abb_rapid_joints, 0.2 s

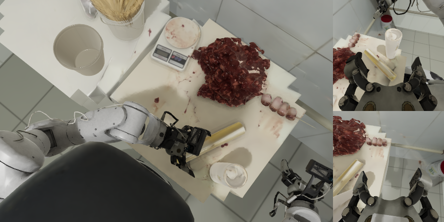R joints -88 -66 111 -121 -57 -12 66, 459 -368 203, 80 10 -59, 16 -99 4, 121. L joints 75 -70 -54 -128 55 -23 -55, 295 -86 250, 25 -88 -41, -96 -28 1, 121. Camera 208 -15 996, 17 13 -98, 61 -79 0
T_ROB_R: MoveAbsJ [-87.6,-65.7,110.8,-120.9,-57.0,-12.5,66.0], vmax, fine, tool0;
T_ROB_R: g_MoveTo 120.6;
T_ROB_L: MoveAbsJ [75.5,-70.5,-53.8,-128.4,54.5,-23.2,-54.5], vmax, fine, tool0;
T_ROB_L: g_MoveTo 120.6;

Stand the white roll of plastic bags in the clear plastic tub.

T_ROB_L: MoveAbsJ [74.9,-72.0,-52.0,-127.6,55.7,-23.1,-54.7], vmax, fine, tool0;
